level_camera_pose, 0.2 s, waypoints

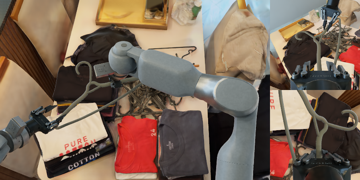R -100 954 521, -22 95 22, -27 -28 92, 18. L -286 911 378, 44 60 67, 73 20 -66, 48. Camera 1227, 0 89 46, 100 0 0
R475739380478595522473472592018 L428728345544560567573520434048

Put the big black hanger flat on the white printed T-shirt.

R474737380477595523473471592000 L429728346545560566571520433047
